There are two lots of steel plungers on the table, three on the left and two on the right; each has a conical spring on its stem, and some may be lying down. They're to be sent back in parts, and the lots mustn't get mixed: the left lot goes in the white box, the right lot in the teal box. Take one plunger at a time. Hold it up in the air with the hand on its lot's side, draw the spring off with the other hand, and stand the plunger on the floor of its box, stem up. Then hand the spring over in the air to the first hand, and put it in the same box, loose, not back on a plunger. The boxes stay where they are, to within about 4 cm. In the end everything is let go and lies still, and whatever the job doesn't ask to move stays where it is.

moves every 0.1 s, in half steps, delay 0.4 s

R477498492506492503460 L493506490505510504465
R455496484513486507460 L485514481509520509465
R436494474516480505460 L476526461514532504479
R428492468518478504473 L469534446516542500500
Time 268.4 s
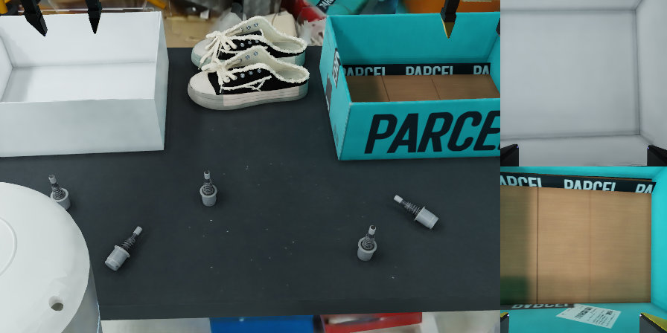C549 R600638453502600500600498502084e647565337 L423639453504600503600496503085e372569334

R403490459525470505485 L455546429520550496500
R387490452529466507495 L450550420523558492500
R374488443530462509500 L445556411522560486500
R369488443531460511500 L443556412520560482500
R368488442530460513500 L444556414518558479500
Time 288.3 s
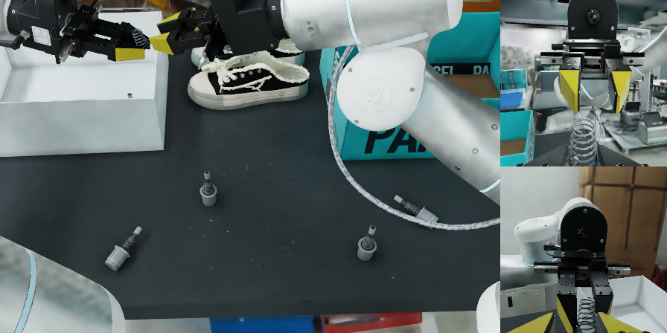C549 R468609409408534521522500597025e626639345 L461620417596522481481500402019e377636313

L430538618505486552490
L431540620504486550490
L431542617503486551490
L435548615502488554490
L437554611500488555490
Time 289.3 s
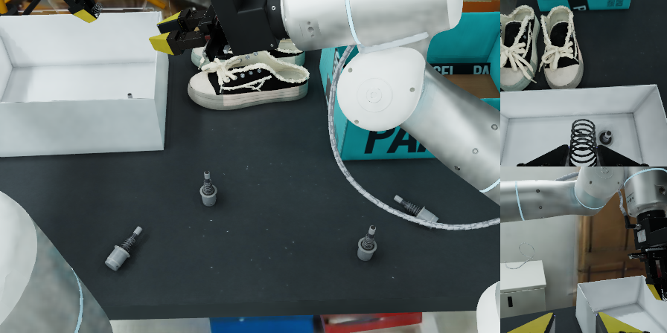C549 R468609409408534521522500597025e626639345 L426645473537593503504501400018e379590347

L499644498494502535490
L499634494496502518490
L496620493497500506490
L487590493
L485566494
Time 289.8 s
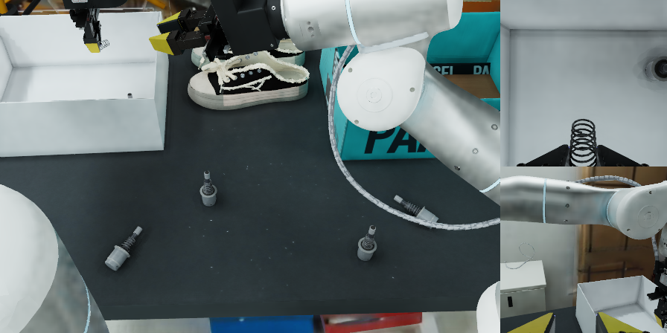C549 R468609409408534521522500597025e626639345 L422676482494600501506502400018e390586361

L493542499
L496532500
L496516500
L495506498
L496502500
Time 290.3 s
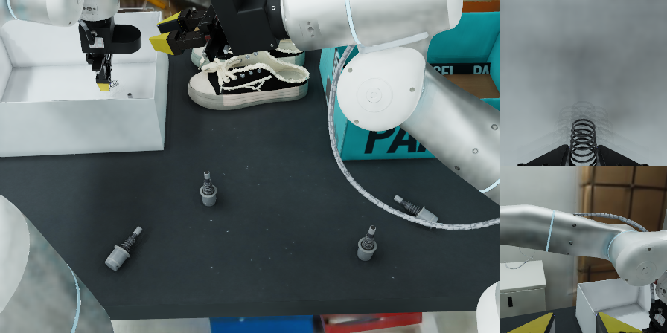C549 R468609409408534521522500597025e626639345 L422696481492600500506500400018e393594364

L496502500
L496500500
L496500500
L496500500
hold
L498500501500500500532
L498500501500500500532
L498500501500500500526
L500500500500500500507
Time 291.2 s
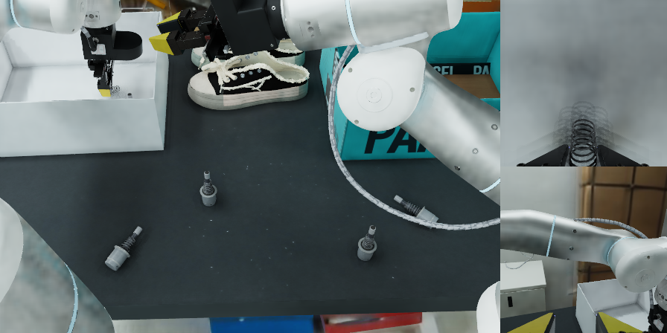C549 R468609409408534521522500597025e626639345 L422698481492600500506500400018e394596365

hold
hold
hold
R509502500 L500484500
R518504499 L500468500
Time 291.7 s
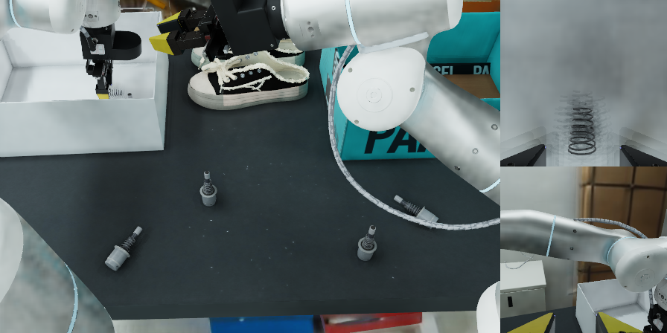C549 R468609409408534521522500597025e627640344 L421698481492600500506500400049e394594364

R528506501 L503434501
R530506502 L505412502
R541508500 L507384505
R549508498 L509370504
R561512499 L511360503
R568512500 L513358500
R575514500 L528374469503502489500
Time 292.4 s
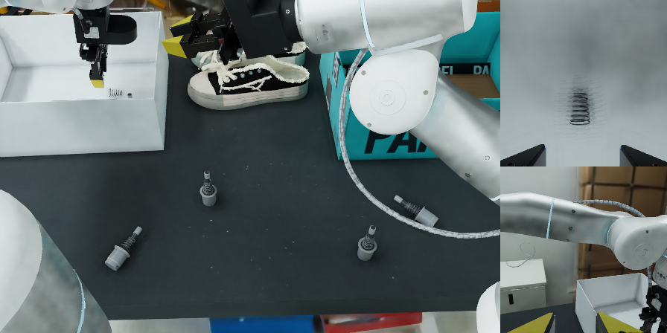C549 R474610408408534521522499598025e630640338 L420683480491600498507499400049e392586363

R577514499 L544392442505504479500
R580516500 L550438407504504473500
R580516500 L556472390504502470500
R575514500 L563500377501504468500
R571512500 L564510374501506468500
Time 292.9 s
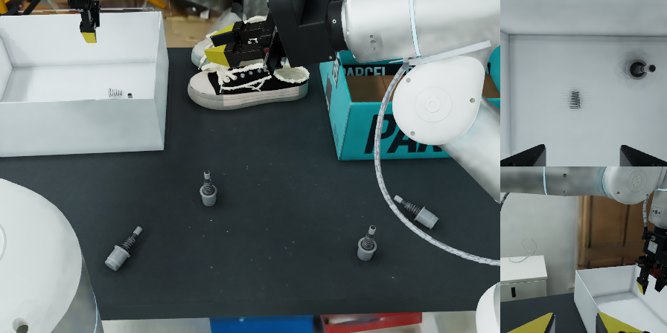C549 R490614407408534520521499598025e637642324 L426653474498600499506499400049e386576355

R562510501 L562524375502506470500
R556510502 L561532374501504468500
R542508502 L562542375501504468500
R532506501 L560548376500504466500
R525504500 L560560379498506467500
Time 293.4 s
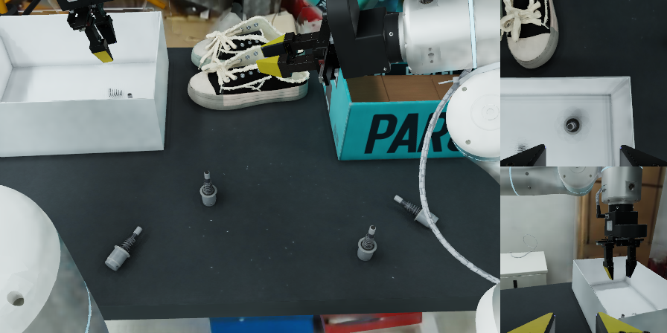C549 R507617407408534520522500598025e642642308 L441651448526597502504501400049e371587333

R523504501 L558570384498504467500
R514502501 L559580395497502470500
R507500501 L560586401496502472500
L559580432498502483500
L557574458497502490500
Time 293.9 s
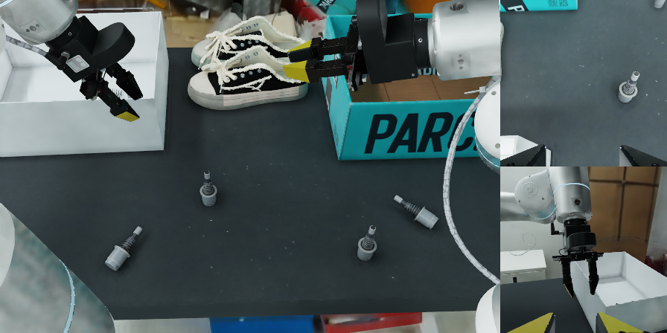C549 R515619407408534521522500598025e644642300 L455663421553585502501502400049e365609309

L546548480
L535534488
L515516499
L506506499
hold
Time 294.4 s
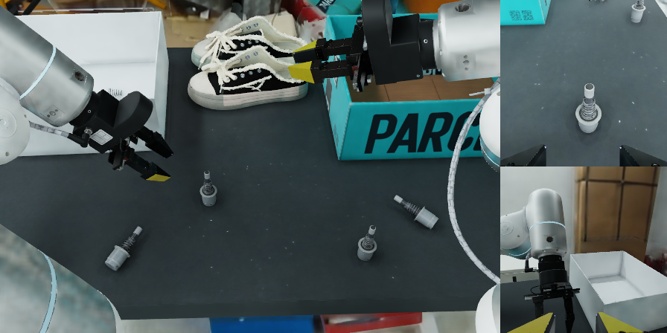C549 R516619407408534521522500597025e644641299 L468681407564577500500500400049e368626295

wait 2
L514512501
L530526502
L554544498
L564556497
L553550494
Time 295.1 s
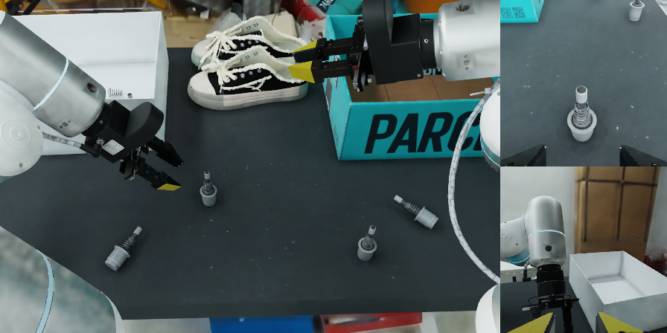C549 R516619407408534521522500597025e644641299 L470683407564577501501501400049e370630296

L537538493
L515520499
L506508499
hold
hold
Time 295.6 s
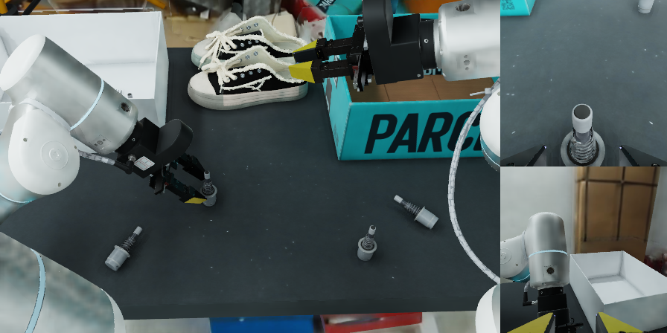C549 R516619407408534521522500597025e644641299 L482694407564577501500500400049e374637299

hold
L501500502500500500460
L501500502500500500460
L500500500500500500464
L500500500500500500469
L500500500500500500469
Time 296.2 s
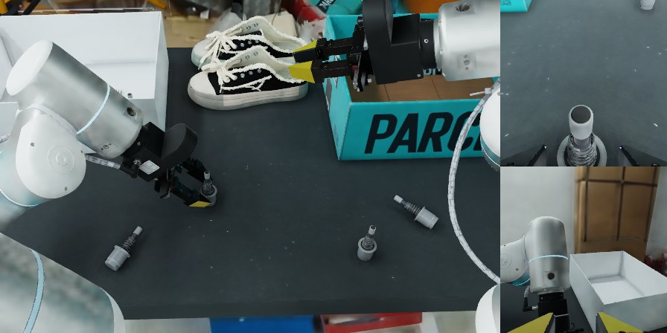C549 R516619407408534521522500597025e644641299 L483695407564577500500500400036e375638300

L500500500500500500469
R489500501 L500484500
R478502501 L500468500
R459504500 L501434502
R449506498 L502410504
R433508498 L498382505504502498490
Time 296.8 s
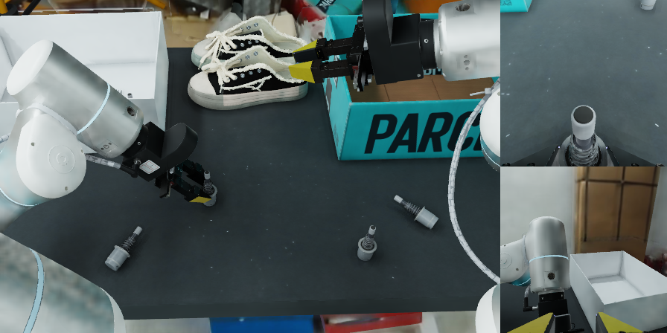C549 R516619407408534521523500597025e644642300 L483695407564577500500499400031e374636300

R419510498 L497368504504504495490
R407510496 L486362508505508488490
R400510495 L479362507504512482490
R404510495 L462370514503516476490
R411510496 L451376515501518472490
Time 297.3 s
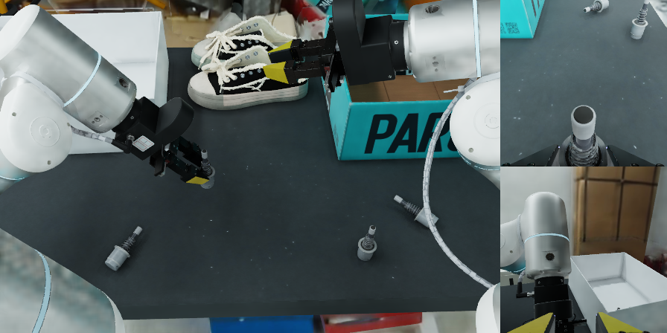C549 R503620407409534522524499597025e640644309 L482674407566576499500498400031e371630302

R430510497 L447398520498514471490
R444508498 L451414522497512474490
R459506500 L466442516497510481490
R468504499 L476460515500506487490
R482502501 L489480508501502493490
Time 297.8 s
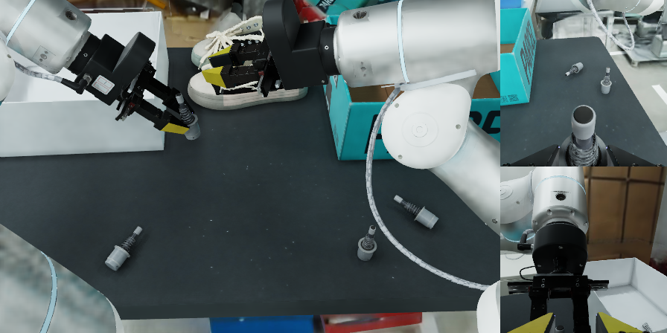C549 R482622407408534522523499597025e633648324 L475643406580559486483500401031e368625304

R491502500 L494492506
L498496501
L498496501
L498496501
L498496501
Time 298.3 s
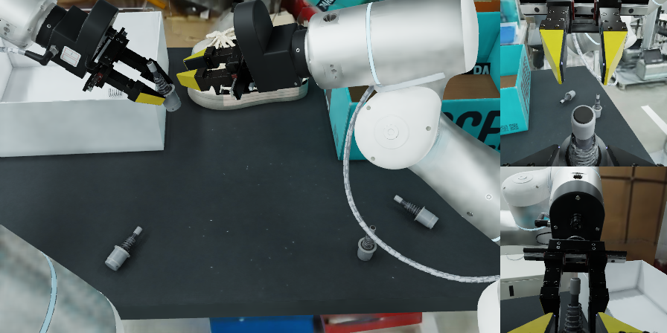C549 R476623407408534521522500597025e629649330 L470635408584550481478500402031e369624307

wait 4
R490504503
R478508505
R461516508
R451520511
R459518509
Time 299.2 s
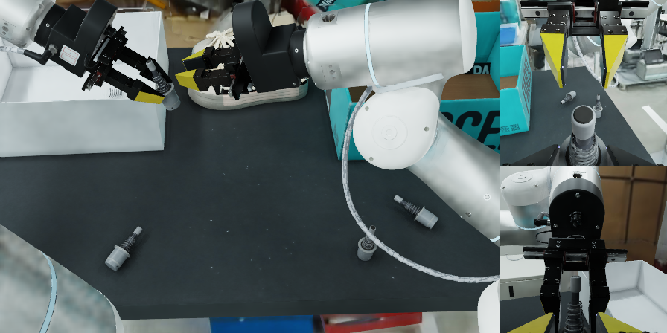C549 R475623407408534521523500597025e628649331 L470635408585550481478500402031e369625307

R469514506
R486508503
R496504500
hold
hold
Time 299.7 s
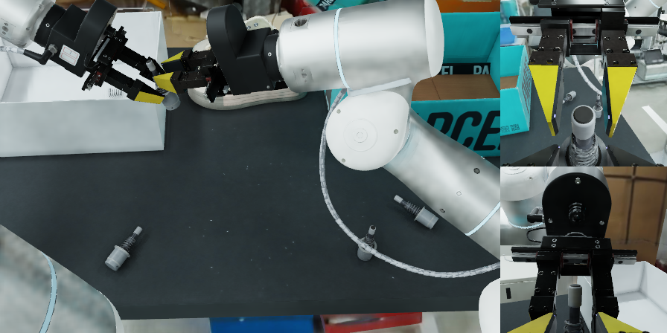C549 R466626409408534521523500597025e623651336 L470635408585550481478500402031e369625307

R500500500500500500495
R500500500500500500495
R500500500500500500494
R500498500500500500494
R500496500500500500494
R500494500500500500494
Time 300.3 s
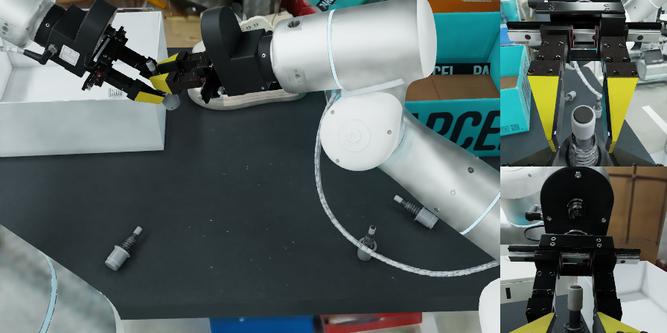C549 R465627409408534521522500597021e622651337 L470635408585550481478500402031e369625307

R497490499500500500495
R498488501500500500495
R498488501500500500495
R497488499500500500507
R494482501
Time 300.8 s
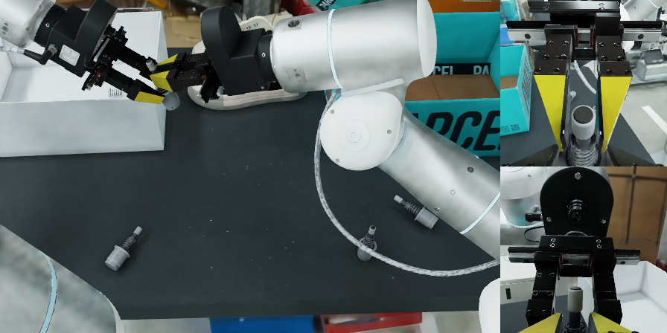C549 R465626409408534521523500597015e622651337 L470635408585550481478500402031e369625307

R492476502
R490464503
R488458502
R486454503
R488454502
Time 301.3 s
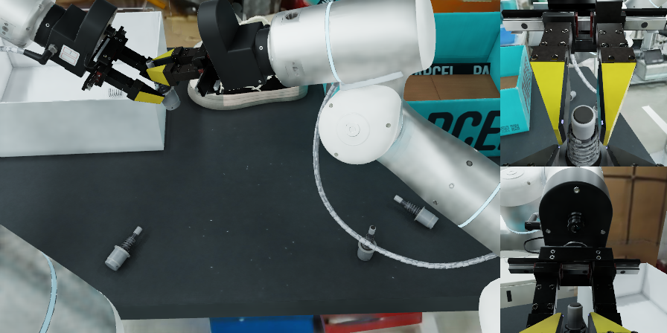C549 R464623409408534521523501597014e621650340 L470635408585550481478500402031e369625307

R496464502
R506474499
R522478495
R535478493
R534480495
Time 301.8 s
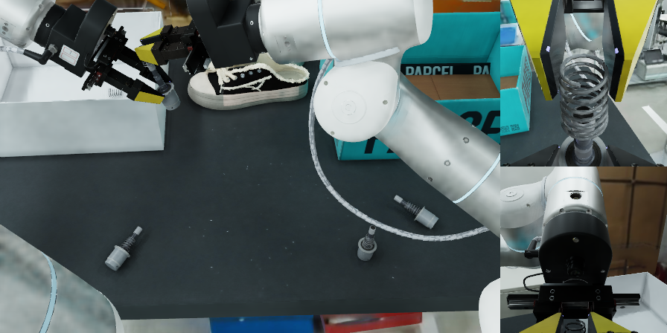C549 R461613410408534521523501597014e620646345 L470635408585550481478500402031e369625307

R527486495
R514492497
R505496497
hold
hold
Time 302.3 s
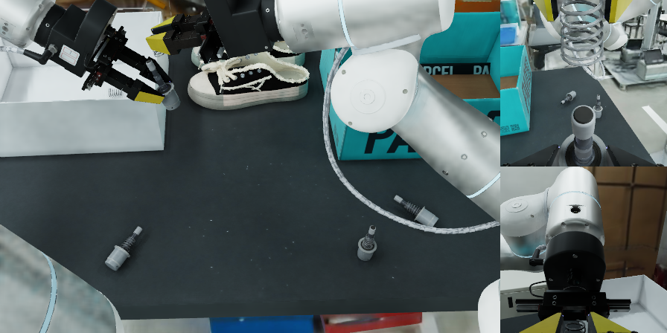C549 R467609409408534521522500597014e623645344 L470635408585550481478500402031e369624307

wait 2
L491502512500502504490
L479506525501502506490
L460508551503502510490
L443514567502502512490
L426516590504502516490
L417518602505502518490
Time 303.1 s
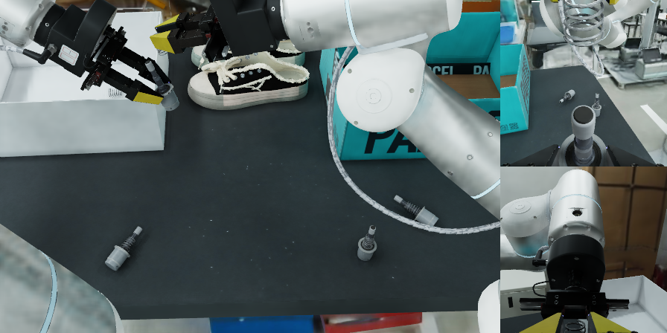C549 R468609408408534521522500597014e624644343 L468635410583551480477500403031e369622310

L412518611503502519490
L412520611504502520490
L414524610504502520490
L415526608503502519490
L422550599502500517490
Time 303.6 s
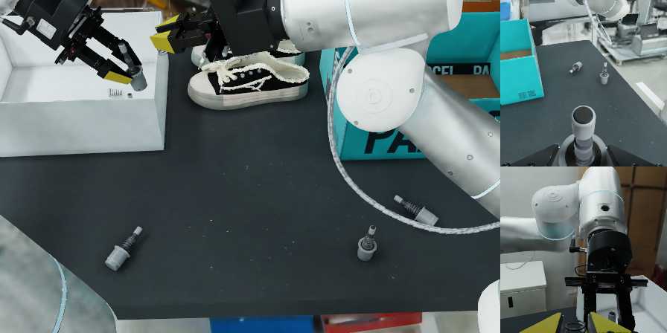C549 R468609408408534521523500597014e624644343 L451640429575563479472501404031e369611324

L429572591503498514490
L450604559501500511490
L468624538498498508490
L487636514
L496638502
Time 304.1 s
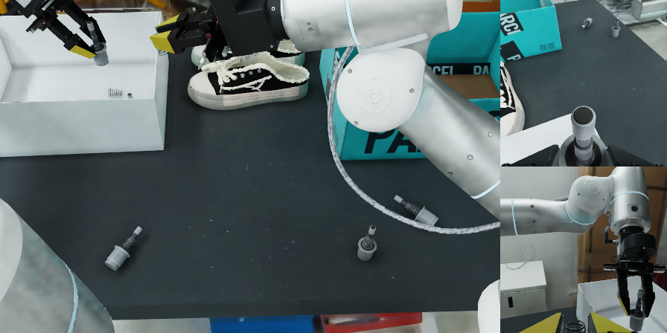C549 R468609408408534521523500597014e624644343 L431650453563575480468502405031e375600341

L500624496
L500610496
L501580497
L501558497
L500538500
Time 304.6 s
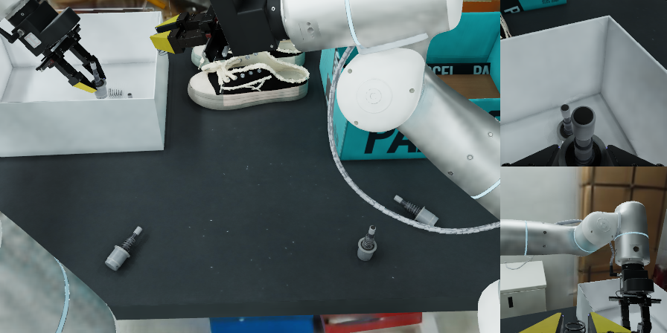C549 R468609408408534521523500597014e624644343 L427680458561577480468501405031e381608347

L501530502
L503518501
L502508499
hold
hold
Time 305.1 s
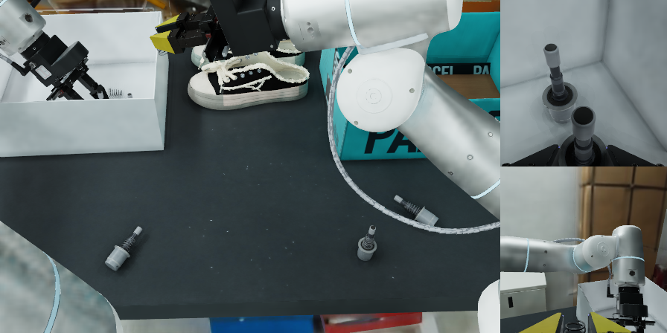C549 R468609408408534521523500597014e624644343 L427694457561577480469500405031e383615348

L500502500500500500514
L500502500500500500513
L500502500500500500511
hold
hold
hold
